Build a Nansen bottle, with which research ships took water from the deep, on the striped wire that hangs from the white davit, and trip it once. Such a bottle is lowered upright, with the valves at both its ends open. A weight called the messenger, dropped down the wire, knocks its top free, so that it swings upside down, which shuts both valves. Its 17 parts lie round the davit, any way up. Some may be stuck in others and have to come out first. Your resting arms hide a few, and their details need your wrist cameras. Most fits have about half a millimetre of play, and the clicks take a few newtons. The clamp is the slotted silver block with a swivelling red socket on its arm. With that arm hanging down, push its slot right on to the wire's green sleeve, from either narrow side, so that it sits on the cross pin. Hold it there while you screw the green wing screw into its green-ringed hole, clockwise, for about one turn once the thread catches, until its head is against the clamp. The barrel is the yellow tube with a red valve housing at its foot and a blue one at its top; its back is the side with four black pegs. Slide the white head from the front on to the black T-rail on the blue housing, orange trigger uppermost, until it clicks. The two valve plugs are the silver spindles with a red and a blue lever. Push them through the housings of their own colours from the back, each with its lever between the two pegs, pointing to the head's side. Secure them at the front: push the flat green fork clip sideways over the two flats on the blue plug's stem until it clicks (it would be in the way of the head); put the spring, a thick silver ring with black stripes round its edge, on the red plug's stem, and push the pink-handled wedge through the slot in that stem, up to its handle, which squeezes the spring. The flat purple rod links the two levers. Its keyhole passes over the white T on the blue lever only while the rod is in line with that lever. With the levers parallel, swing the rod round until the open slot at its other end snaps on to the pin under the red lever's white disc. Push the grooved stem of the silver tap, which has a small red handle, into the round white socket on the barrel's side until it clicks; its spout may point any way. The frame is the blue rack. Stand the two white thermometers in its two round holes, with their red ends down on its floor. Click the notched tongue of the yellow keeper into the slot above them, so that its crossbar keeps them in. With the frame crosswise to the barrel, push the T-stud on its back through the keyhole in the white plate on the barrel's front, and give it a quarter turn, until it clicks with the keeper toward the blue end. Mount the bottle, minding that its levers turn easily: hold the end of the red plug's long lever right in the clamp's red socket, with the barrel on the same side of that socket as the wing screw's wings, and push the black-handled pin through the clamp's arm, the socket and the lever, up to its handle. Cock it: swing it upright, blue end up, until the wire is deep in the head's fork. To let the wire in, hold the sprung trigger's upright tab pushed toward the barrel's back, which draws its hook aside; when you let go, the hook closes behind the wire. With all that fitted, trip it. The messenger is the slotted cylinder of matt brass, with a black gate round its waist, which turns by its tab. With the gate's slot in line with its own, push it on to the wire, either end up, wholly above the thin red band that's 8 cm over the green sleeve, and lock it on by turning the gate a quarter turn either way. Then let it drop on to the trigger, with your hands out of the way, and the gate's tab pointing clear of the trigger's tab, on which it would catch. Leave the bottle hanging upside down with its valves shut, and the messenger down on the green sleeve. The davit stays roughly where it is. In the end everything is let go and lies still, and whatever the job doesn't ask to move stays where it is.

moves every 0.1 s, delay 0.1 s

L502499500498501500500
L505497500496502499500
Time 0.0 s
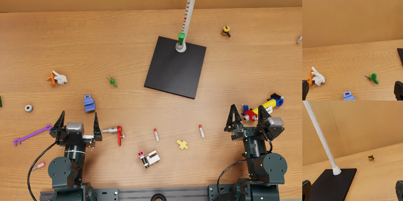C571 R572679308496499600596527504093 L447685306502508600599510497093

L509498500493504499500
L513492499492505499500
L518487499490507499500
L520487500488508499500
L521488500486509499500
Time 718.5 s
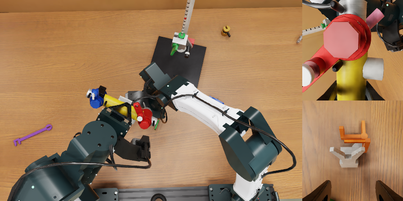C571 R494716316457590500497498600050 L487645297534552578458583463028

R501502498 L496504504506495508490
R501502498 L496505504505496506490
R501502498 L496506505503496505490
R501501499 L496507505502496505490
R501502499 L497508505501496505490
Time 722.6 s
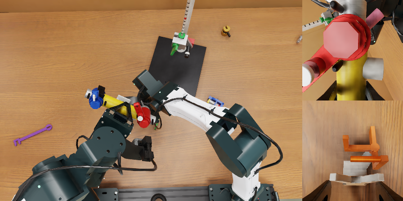C571 R489723314458591500496498600050 L486645298527551582454581465028

R497506501
R499504501
R499502501
R498501501
R499501501
R499501501
R499501501
R498500501
R498500501
R499500501
R499500501
R499501501
R499501501
hold
R498501502
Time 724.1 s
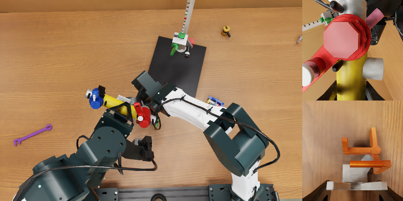C571 R489725314458591500497499600050 L486645298528551582454581465028

R498500502
R498500502
R497498503
R497498503
R497498503
R497497503
R497497503
R497497503
R497497503
R497497503
R497497503
R497497503
R497496503
R497496503
R498497502
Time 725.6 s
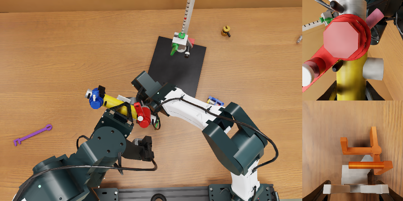C571 R489725314458591500497499600050 L486645298528551582454581465028

R498498501
R499498501
R499498501
R499498501
R499498501
R499498501
R499498501
R499498501
R499498501
hold
hold
hold
R501498499
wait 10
R501499499500500499460
R501499499500500500460
R500499500500500500470
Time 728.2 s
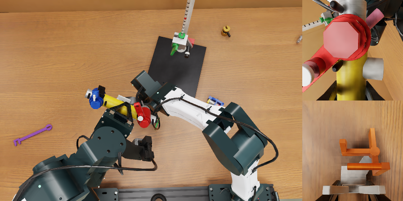C571 R489725314459591500497499600025 L486645298528551582454581465028

R500498500501500500476
R500498500501500500476
R500498500500500500476
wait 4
R499498501
R499498501
R499499501
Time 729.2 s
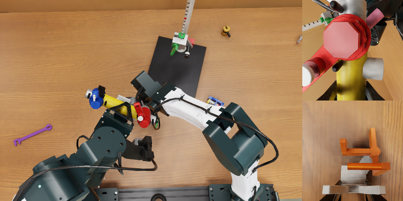C571 R489725314459591500497499600025 L486645298528551582454581465028

R499499501
R499499501
R499499501
R499499501
R499499501
R499499501
R499499501
hold
R499499501
R499499501
hold
hold
R499499501
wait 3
R495492505502500502490
R491485509503500503490
R493481506502500503490
R496481500
R497479494497501503490
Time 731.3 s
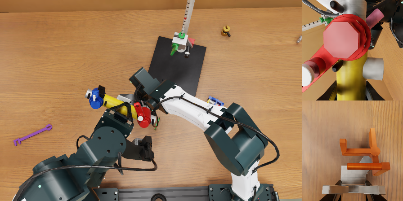C571 R487721316457590502497497600025 L486645298528551582454581465028

R495476492496502505490
R492478486493504508490
R492481480490506509490
R489480479487508512490
R488479479484510514490
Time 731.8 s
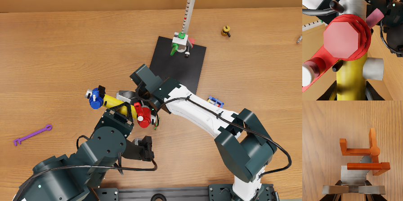C571 R484711313448586499503503600025 L486645298528551582454581465028

R489475485482511516490 L500492496500501499490
R491472490481512517490 L501485492499502499490
R493468498484510517490 L501482489499503499490
R496466506486509517490 L502477488500504498490
R497465510489508516490 L501479487499504499490
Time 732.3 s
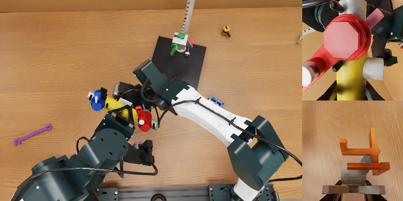C571 R479697312430571494513521597025 L487644295530554579450579465028

R499461511489507518490 L497484485499505499490
R501455512488506519490 L495487484499506498490
R503464509490505515490 L494490487499505498490
R504463508490503515490 L495503494499503498490
R506460508490502516490 L495514500500501498490
